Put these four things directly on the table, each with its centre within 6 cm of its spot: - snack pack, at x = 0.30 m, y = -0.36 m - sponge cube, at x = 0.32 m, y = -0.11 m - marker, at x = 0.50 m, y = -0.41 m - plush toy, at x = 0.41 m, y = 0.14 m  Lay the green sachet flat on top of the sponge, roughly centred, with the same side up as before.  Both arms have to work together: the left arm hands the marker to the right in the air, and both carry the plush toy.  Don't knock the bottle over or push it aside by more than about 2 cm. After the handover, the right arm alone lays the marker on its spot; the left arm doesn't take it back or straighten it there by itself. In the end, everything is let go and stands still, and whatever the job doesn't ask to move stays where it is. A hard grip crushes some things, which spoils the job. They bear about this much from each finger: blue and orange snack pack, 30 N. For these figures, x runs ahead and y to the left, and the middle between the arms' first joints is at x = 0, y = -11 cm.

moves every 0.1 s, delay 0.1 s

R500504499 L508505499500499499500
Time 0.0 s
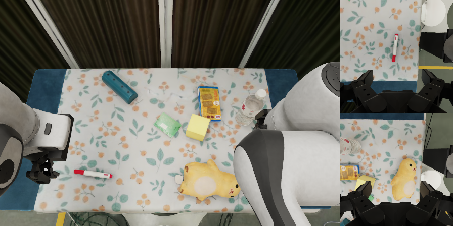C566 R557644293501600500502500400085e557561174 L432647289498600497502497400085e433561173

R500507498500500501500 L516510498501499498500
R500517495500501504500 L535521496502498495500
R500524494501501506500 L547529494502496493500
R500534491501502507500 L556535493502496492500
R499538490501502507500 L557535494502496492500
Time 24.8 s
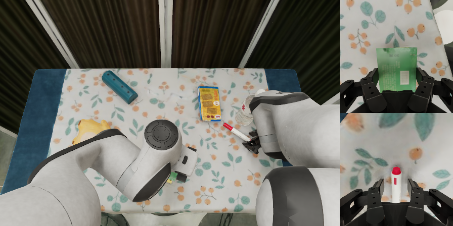C566 R577715323473594520440500420042e555565251 L498696292500600500464500407064e445555224

R499459499 L500513500
R499443497 L500513501
R498431497 L500508501
R499431496 L500505501
R496435498499499500494 L500503501501500501521
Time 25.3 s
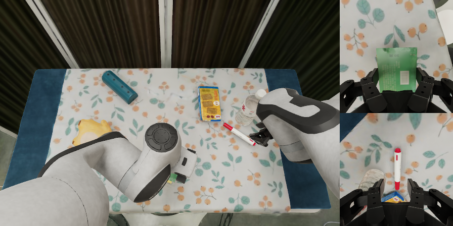C566 R577691323473594521440500420042e562556231 L498701292500600499464500407064e447557228

R492437500498498499494 L500502501501500501521
R480453506496494497489 L500502501500500500521
R469468511494491496493 L500501501500500500514
R456492517492488495489 L500501501500500500505
R453504520491486495494
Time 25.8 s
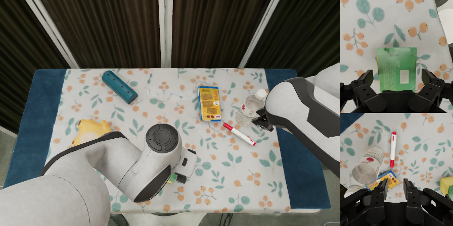C566 R567666326475596512450498413027e567554214 L498701292500600500464500407085e447557228

R458512526490484495489
R465512532489483496493
R484511540489482497486
R497511545489482498492
R512512548489484500493
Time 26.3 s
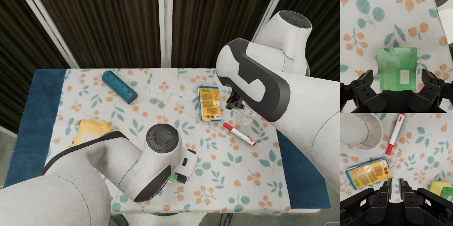C566 R551673341484598487478484404011e555560240 L498701293500600500464500407085e448557228

R519511548489485501500
R520521545490486501500
R517531541491488501500
R508546527494492501500
R504552517497496501500
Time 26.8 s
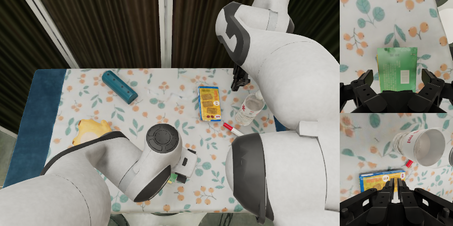C566 R560686362489594467503467406008e550581271 L498701293500600500464500407085e448557229

R500538505
R498523503
R498506502
R498501502
hold
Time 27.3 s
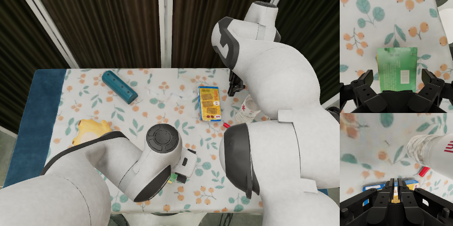C566 R561701364490593465505465407008e550592278 L498701293500600500464500407085e447557228

R498499502
R498499501
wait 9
L500491500
L500483500
L502468505500499499500
L504461510499498497500
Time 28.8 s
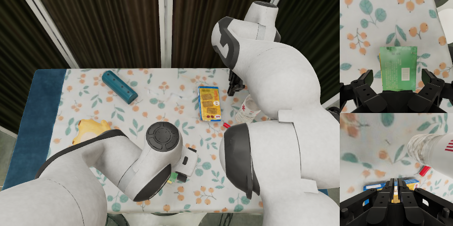C566 R561701364489593465505465406008e550592278 L498697293500600501465501406085e446556227

L510471528499495494500
L513486541499493491500
L517506552499492490500
L520514553499492489500
L521514554499492488491
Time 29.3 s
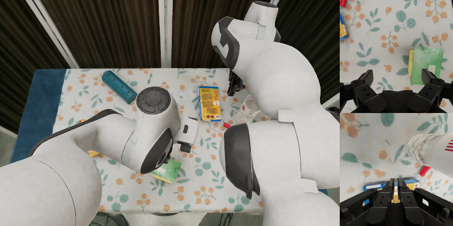C566 R561701364489593465505465406008e550592278 L504689312513599501476504403085e447558231

L521513554498492488491
L521512554498492488486
L523513553498493488492
L522513553497493488486
L521512554497492488491
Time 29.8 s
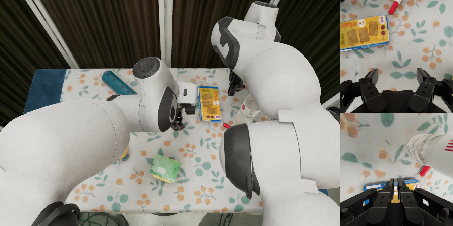C566 R561701364489593465505465406008e550592278 L514696340532595502493505400066e454569253

L521510552497493488485
L521510549497494488491
L515507534497496491486
L510503523498497494492
L506498507499499497495
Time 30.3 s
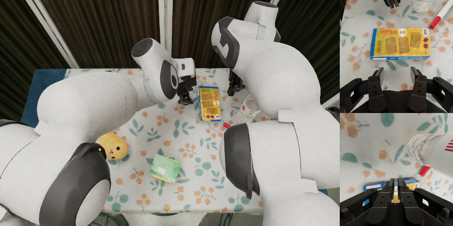C566 R561701364489593465505465406008e550592278 L522703363547588503505500400044e455585269

L504497501
hold
hold
L501498500
L501498500
L501498500
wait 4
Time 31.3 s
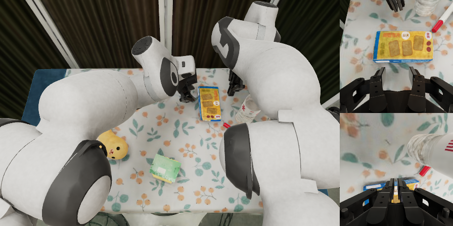C566 R561701364489593465505465406008e550592278 L523702364548587502506500400042e455586271

hold
R497508500 L503508500
R493516499500501499500 L505516500500502500500
R491526499 L507526501
R491531499 L508530502
R495523501 L506523502
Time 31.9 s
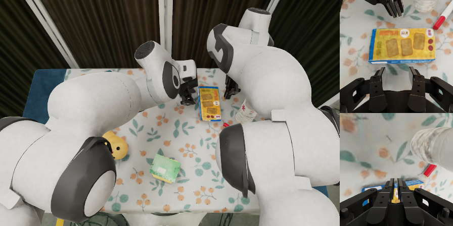C566 R558708364490593465504465406008e549594279 L525709364549587501504499400042e456590273

R497515501 L505515501
R498506502 L502505502
R498504502 L501504501
R497504501 L503504501
R495503501 L506504502
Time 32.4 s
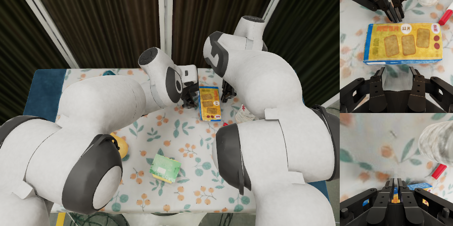C566 R557714364490593465504465406008e548597281 L526715364549587501504499400042e457594275

R495502501 L506502502
R496501501 L505501501
R496501501 L503501501
R495501501 L504501501
R494501501 L506501501
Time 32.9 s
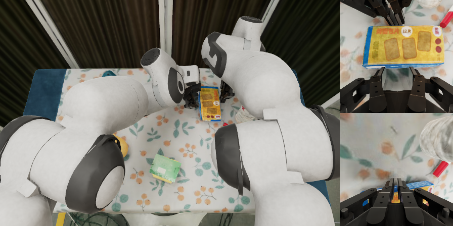C566 R555714364490593465504465406008e548597281 L528715364549587501504499400042e458595276

R492501500 L507501501
R493501500 L507501500
R493501500 L506501500
R493501500 L506500500
R493501500 L506500500
R493501500 L506500500
R493501500 L506500499
R493501500 L506501499
R493501500 L506501499
R493495500 L506495499
R493490500 L506489499
R493477500 L506476499
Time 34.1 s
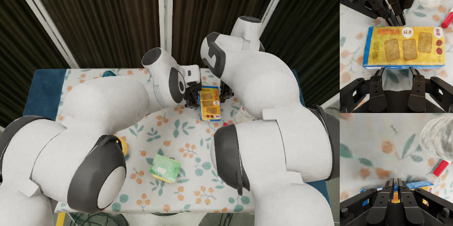C566 R555713364491593465504466406008e548596281 L529715364549587502504500400042e458595275

R492468499 L506467498
R492472499 L505472498
R492482498 L505482497
R493495499 L506496498
R493499499 L506500498
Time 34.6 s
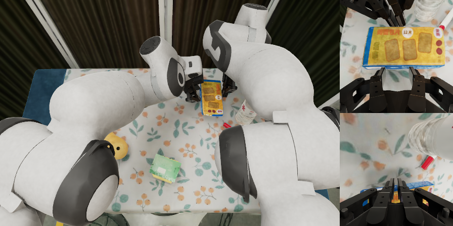C566 R555702364490593465504466406008e548591278 L529703365549587502504500400042e457588272

R493499500 L506499499
R493499500 L506500499
R493499500 L506499499
R493499500 L506499499
R493499500 L506499499
R493499500 L506499499
R492490500 L506491499
R492482500 L506482499
R492460497 L506461496
R491446494 L506447493
R490447479 L504448478
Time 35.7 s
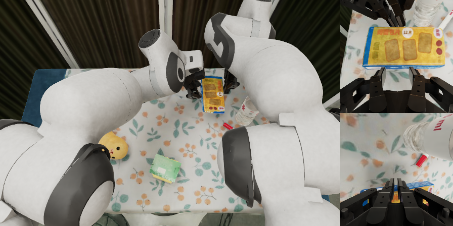C566 R555692364491593466504466406008e549586274 L529693364549587502504500400042e456584268

R488459467 L502460466
R487485448 L500486447
R487499441 L501498440
R489510434 L503510433
R492513435 L506512434
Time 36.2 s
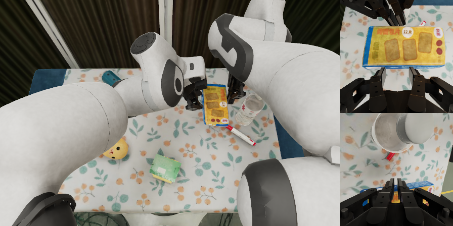C566 R553679342490593464504465407008e550569256 L527680343548588501503499400042e452568252

R500513437 L514512436
R506513438 L519512436
R515513440 L528511439
R519513443 L532512441
R523519447 L536517446
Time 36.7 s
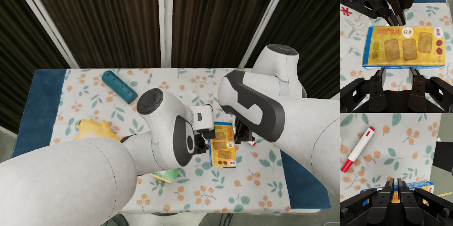C566 R559687309490593465504465407008e557557236 L533688310548588501504499400042e453561239

R523524450 L536523449
R516538462 L529537461
R511547474 L523547472
R501545491 L514544489
R498537500 L511534498
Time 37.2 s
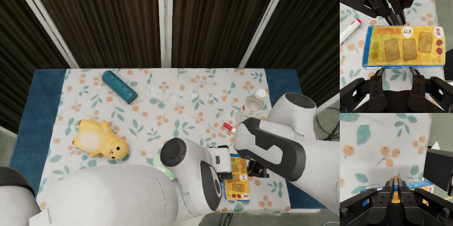C566 R570704288490593465504465406008e561556231 L544706289547588501504500400042e461567244

R494520505 L508517503
R494513502 L507511501
R494506501 L507505500
R494504501 L507502500
R501502502 L500500500
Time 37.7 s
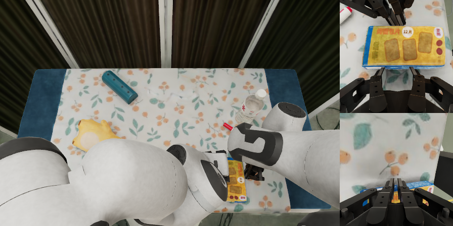C566 R570713288490593466503466406008e558560242 L545715289548588502504500400042e464575255

R508502502 L493500499
R508502502 L494500500
R504501502 L496501500
hold
hold
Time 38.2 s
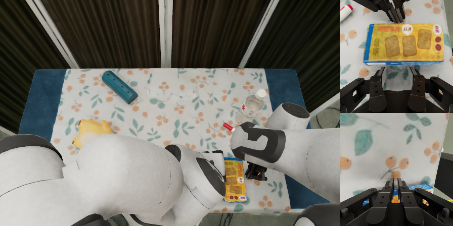C566 R573714288490593466504466406008e558560243 L543715289549587501504500400042e462575256

hold
hold
hold
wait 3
R501497500 L499492501
R501494500 L497484501
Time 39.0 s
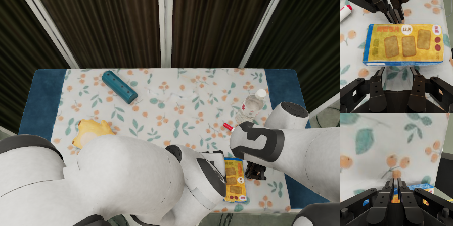C566 R572714289490593465504465406008e558560242 L543715289549587502504500400042e462573254

R503485500 L488465500500501502500
R504478499 L480453499499501503500
R506469501502500500516 L468449501499500507509
R506466502504500499516 L460455504499500510509
R506466505507500498528 L453466508499500513514
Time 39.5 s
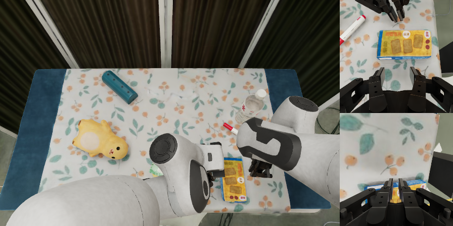C566 R574705290490594467504467406016e561557234 L534695290543590502504501400048e454560234

R505469507508500497519 L451470509498500514508
R505474510510500496527 L449471510499500514514
R505477511512500496518 L450471509499500514509
R503481511513500496530 L450471509499500514515
R502484511512500496524 L450472509499500514509
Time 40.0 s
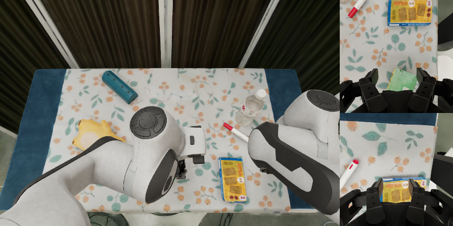C566 R577690296495599484502484401050e565554215 L509679296521598501503500400069e442554215

R502488510510500496531 L453473510499500513514
R501490509509500497522 L456474508499500513508
R501494504506500498513 L469482505499500509506
R500496502504500499500 L480488503500500506500
L492497500
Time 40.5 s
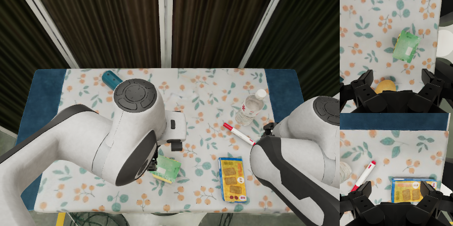C566 R578684300500600499501499400085e566554205 L489667300501600500504500400085e438553205

L496499499
hold
hold
hold
hold
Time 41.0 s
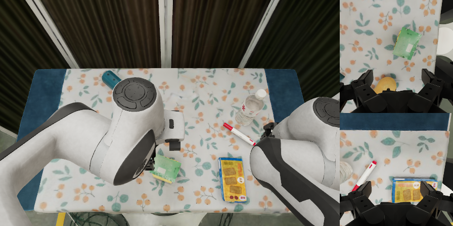C566 R578684300500600500501500400085e567554205 L488666300500600501503501400085e438553204

hold
hold
hold
hold
hold
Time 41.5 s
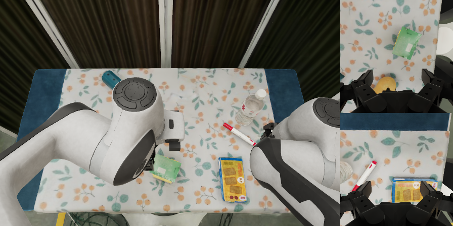C566 R578684300500600500501500400085e567554204 L488666300499600500503500400085e438553204

hold
hold
hold
hold
hold
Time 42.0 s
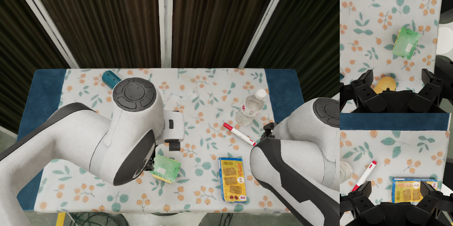C566 R578684300500600500501500400085e567554204 L488666300499600500503500400085e438553204

hold
hold
hold
hold
hold
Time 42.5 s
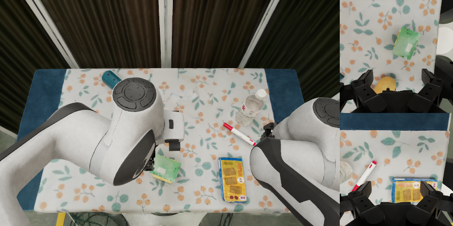C566 R578684300500600500501500400085e567554204 L488666300500600500503500400085e438553204

done
